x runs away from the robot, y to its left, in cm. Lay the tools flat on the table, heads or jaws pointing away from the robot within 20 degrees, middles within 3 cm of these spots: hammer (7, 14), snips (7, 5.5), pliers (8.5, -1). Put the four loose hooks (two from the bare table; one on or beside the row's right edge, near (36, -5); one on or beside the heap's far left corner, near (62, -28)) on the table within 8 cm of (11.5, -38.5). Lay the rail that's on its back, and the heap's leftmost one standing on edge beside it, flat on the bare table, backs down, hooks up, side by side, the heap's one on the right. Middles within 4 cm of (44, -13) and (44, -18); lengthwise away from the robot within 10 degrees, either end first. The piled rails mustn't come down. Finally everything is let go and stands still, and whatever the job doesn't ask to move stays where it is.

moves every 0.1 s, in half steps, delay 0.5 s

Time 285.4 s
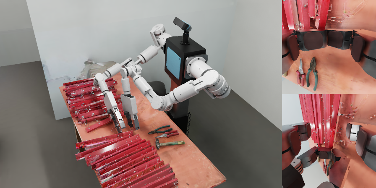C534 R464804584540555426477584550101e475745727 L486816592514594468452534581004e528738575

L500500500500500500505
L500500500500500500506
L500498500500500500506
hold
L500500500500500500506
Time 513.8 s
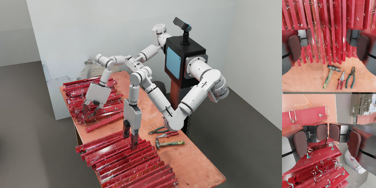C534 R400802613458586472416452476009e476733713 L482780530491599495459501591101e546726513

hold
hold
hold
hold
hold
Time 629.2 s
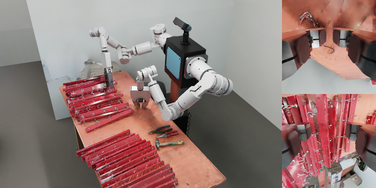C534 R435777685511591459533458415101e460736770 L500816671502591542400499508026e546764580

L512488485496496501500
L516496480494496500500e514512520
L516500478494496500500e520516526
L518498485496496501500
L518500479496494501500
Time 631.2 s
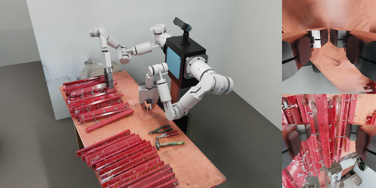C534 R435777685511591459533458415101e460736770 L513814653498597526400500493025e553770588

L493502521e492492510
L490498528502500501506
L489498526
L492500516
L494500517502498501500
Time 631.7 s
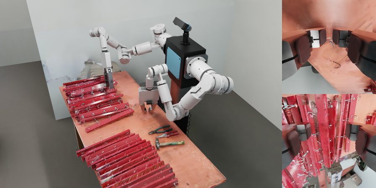C534 R435777685511591459533458415101e460736770 L513817654498597525400500492023e554771587

L493498521506496500500
L492498523506496500500
L493498519506498500500
L496500518506498500500
L494500517
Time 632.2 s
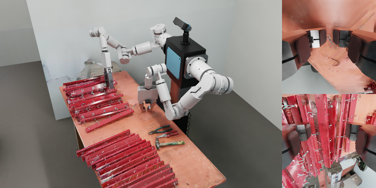C534 R435777685511591459533458415101e460736770 L511818659497596527400500492026e553770588

L495500515504498501500
L495498513504498501500
L496500511504500499500
L496498511504500499500
L497500508
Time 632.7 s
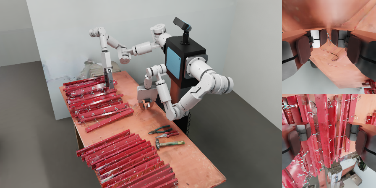C534 R435777685511591459533458415101e460736770 L509817665496594533400500490025e554771589

L497500508504498501500
L497500508
L498500506
L497498508502500501500
L497500508
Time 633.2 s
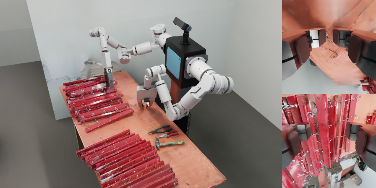C534 R435777685511591459533458415101e460736770 L508817668496593536401499489027e555772589

L498500506503500499500
L498498506
L499500504502498501500
L497500503e509506505
L499500504
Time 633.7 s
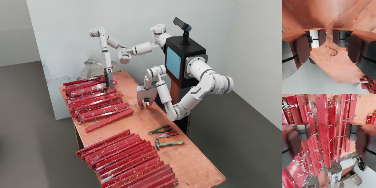C534 R435777685511591459533458415101e460736770 L507817670495592538401499488028e556772589

L500498506502500501500
L498500506
L499500504
L499500504503500499500
L496500505
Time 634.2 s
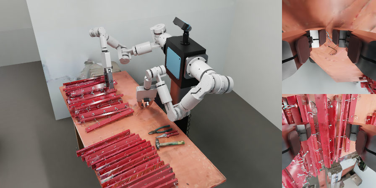C534 R435777685511591459533458415101e460736770 L507817671494592540401499487026e557773589

L496500505
L499498504502498501500
hold
hold
hold
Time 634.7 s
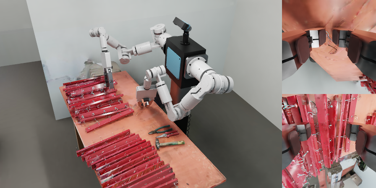C534 R435777685511591459533458415101e460736770 L506817673494591541401500487024e557773589

hold
hold
L491500501
L482500502
L480502503
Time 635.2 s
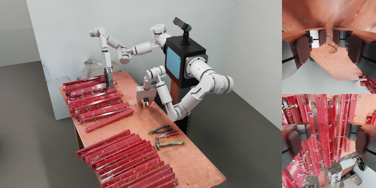C534 R435777685511591459533458415101e460736770 L506817673494591542401500487026e557773589

L480502503
L490476492493512502505
L499450480489522502500
L495434462483528505505
L495432449481532506507
L482440438483532507505
L473450433483532505506
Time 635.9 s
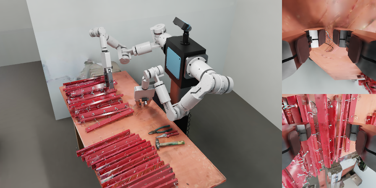C534 R435777685511591459533458415101e460736770 L502816674495591542401500488029e553770588

L467456431482532504506
L466458430482532504507
L460462433482530504505
L457466436483530505508
L446472438485530507506
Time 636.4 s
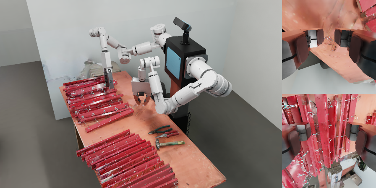C534 R435777685511591459533458415101e460736770 L501802663502596528401497517038e535750581

L436478441487530508507e479430482
L417490447488526509508e483440481
L401500450491522512507
L399506455493522512507
L398510459494522511510
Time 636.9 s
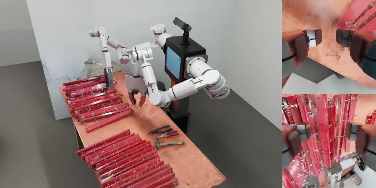C534 R435777685511591459533458415101e460736770 L492792645504599511411498546048e525730577

L395512460492522510506
L397512461492522510510e496470516
L398510463494522511507e495462513
L398512463494522511511
L396510458493522512507
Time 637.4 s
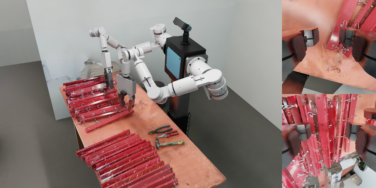C534 R435777685511591459533458415101e460736770 L469792632497600503426496567061e521717573

L395508456491520512509
L441504475495510507500e501454509
L481496482495500502500
hold
L500500500499500497505
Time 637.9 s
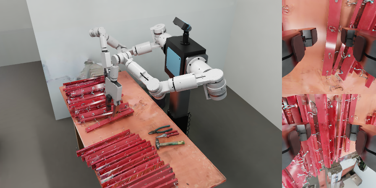C534 R435777685511591459533458415101e460736770 L441796622487599499443493582075e520705575

hold
hold
hold
hold
L500500500499500497506
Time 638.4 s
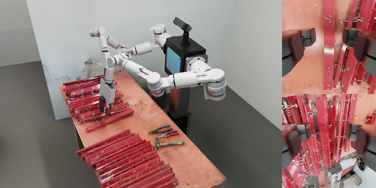C534 R435777685511591459533458415101e460736770 L430796618482598498449492586079e520696577

hold
hold
hold
hold
L498500499498500499505
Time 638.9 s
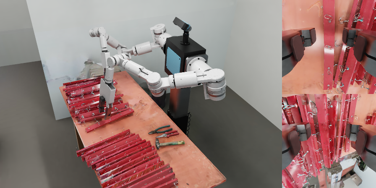C534 R435777685511591459533458415101e460736770 L430796618482598498449492586078e520696577

hold
hold
hold
hold
hold
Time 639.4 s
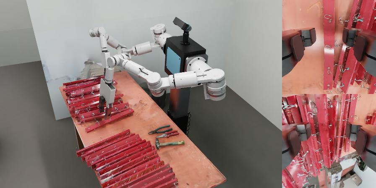C534 R435777685511591459533458415101e460736770 L430796618482598498449492586078e520696577

hold
L499500502499500497505
hold
hold
hold
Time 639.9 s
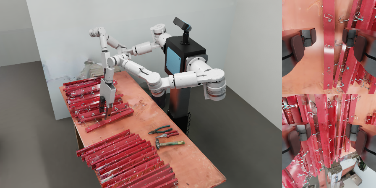C534 R435777685511591459533458415101e460736770 L431796618482598498450492586077e520696577

hold
L500500500499500497505
hold
hold
hold
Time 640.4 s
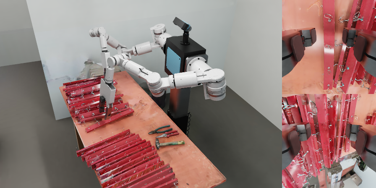C534 R435777685511591459533458415101e460736770 L431796618482598498450492586077e520697577

hold
L499500502499500497506
hold
hold
hold
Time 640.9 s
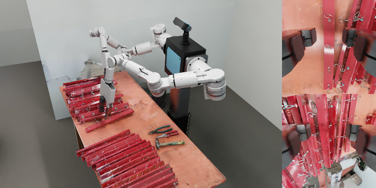C534 R435777685511591459533458415101e460736770 L431796618482598498450492586077e520697577

hold
hold
hold
hold
hold
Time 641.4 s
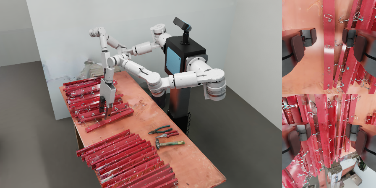C534 R435777685511591459533458415101e460736770 L431796618482598498450492586078e520697577

hold
hold
hold
L500500500499500497505
hold
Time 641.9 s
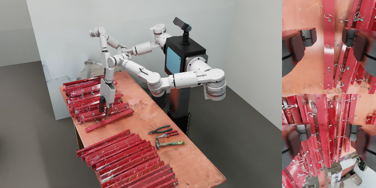C534 R435777685511591459533458415101e460736770 L431796618482598498450492586078e520697577

hold
hold
hold
L500500500499500497505
hold
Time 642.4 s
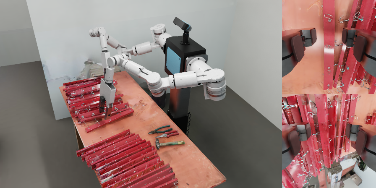C534 R435777685511591459533458415101e460736770 L431796618482598498450492586078e520697577

hold
hold
hold
L500500500499500497505
hold
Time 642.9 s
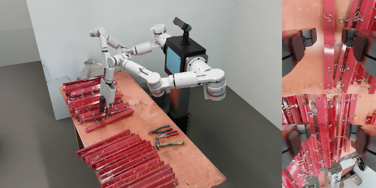C534 R435777685511591459533458415101e460736770 L431796618482598498450492586078e520697577

hold
hold
hold
L500500500499500497505
hold
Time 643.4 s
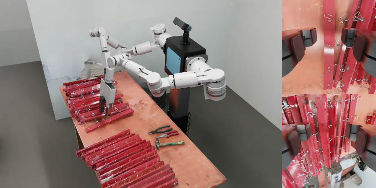C534 R435777685511591459533458415101e460736770 L431796618482598498450492586078e520697577

hold
hold
hold
hold
hold
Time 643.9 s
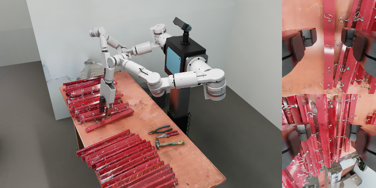C534 R435777685511591459533458415101e460736770 L431796618482598498450492586078e520697577

L500500500499500497505
hold
hold
hold
hold
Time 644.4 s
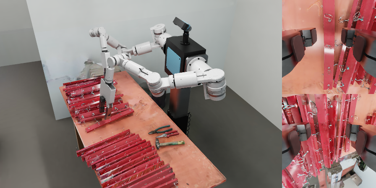C534 R435777685511591459533458415101e460736770 L431796618482598498450492586078e520697577

L500500500499500497505
hold
hold
hold
hold
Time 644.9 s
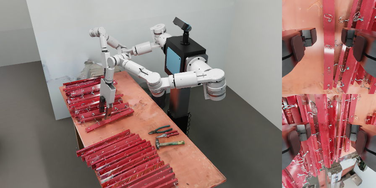C534 R435777685511591459533458415101e460736770 L431796618482598498450492586078e520697577

L500500500499500497505
hold
hold
hold
hold
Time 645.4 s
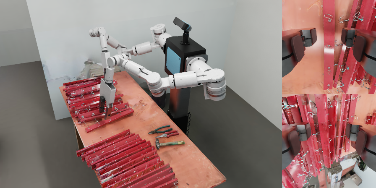C534 R435777685511591459533458415101e460736770 L431796618482598498450492586078e520697577

L500500500499500497505
L500500500500500500500
hold
hold
L500512500
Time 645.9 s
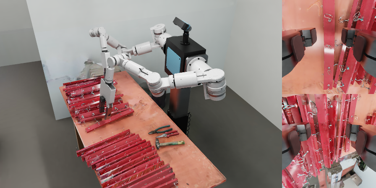C534 R435777685511591459533458415101e460736770 L431796618482598498450492586078e520697577

L502524501
L504530501
L501530503498500499506
L502530501
L502530501
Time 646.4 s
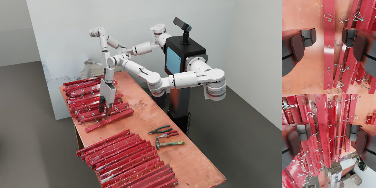C534 R435777685511591459533458415101e460736770 L431796618482598498450492586078e520697577

L504530501
L504528501
L501528503499500497505
L499528502
L502528501
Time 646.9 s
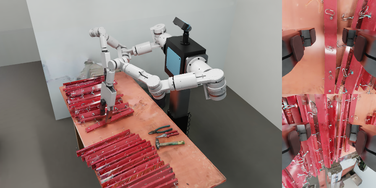C534 R435777685511591459533458415101e460736770 L431804618482598497450494586080e520702577

L502526501
L499522502
L499518502499500497506
L500514500499500497487
L500512500498500499490
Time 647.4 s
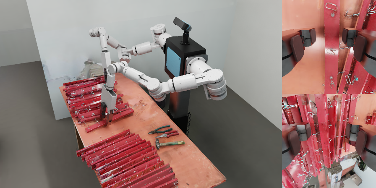C534 R435777685511591459533458415101e460736770 L432811618482598497450494586079e520707577

L499508502
L502508501499500497486
L500504500499500497485
hold
L497498501499498497464
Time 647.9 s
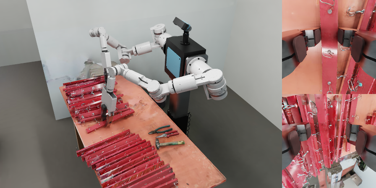C534 R435777685511591459533458415101e460736770 L432816618482598497450494586062e520711577

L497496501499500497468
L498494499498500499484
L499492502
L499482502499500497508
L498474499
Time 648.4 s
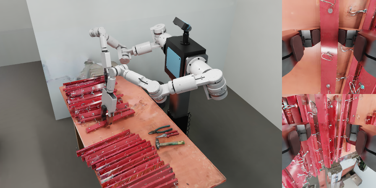C534 R435777685511591459533458415101e460736770 L432817618482598497450494586038e520711577

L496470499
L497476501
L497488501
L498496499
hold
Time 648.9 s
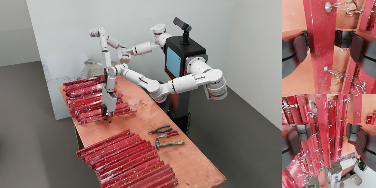C534 R435777685511591459533458415101e460736770 L432814619482598497450493586005e520710577

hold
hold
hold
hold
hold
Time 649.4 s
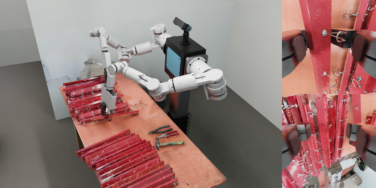C534 R435777685511591459533458415101e460736770 L431811619482598497450493586008e520707577

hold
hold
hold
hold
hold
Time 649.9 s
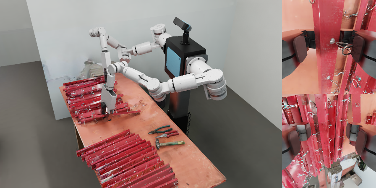C534 R435777685511591459533458415101e460736770 L431810619482598497450493586005e520707577

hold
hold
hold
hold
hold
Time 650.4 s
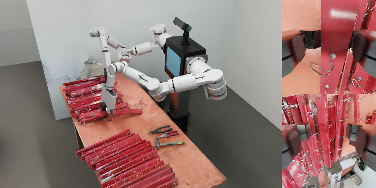C534 R435777685511591459533458415101e460736770 L431810619482598497450493586005e520707577

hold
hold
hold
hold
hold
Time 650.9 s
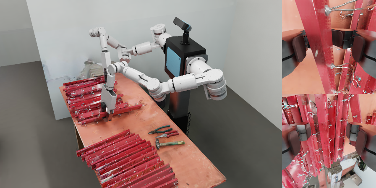C534 R435777685511591459533458415101e460736770 L431810619482598497450493586005e520707577

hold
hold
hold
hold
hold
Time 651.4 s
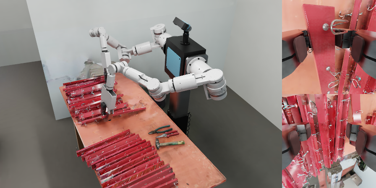C534 R435777685511591459533458415101e460736770 L431810619482598497450493586007e520707577

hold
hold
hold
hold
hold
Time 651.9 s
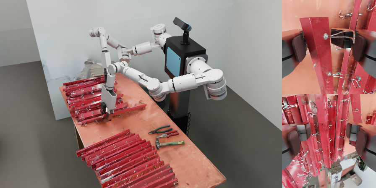C534 R435777685511591459533458415101e460736770 L431810619482598497450493586006e520707577

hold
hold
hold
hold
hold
